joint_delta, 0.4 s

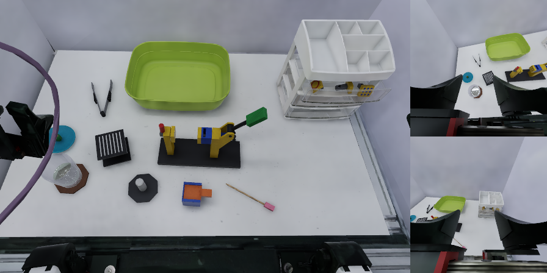R joints 1 31 81 -44 -3 -1, 145 -297 482, 99 5 12, 5 -100 3, 91. L joints 6 37 61 -38 10 12, 237 309 353, 97 -6 -23, -10 -98 -16, 81. Camera -3 6 704, 49 -3 -87, -1 -100 3

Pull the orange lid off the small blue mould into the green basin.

L488475425492658573499
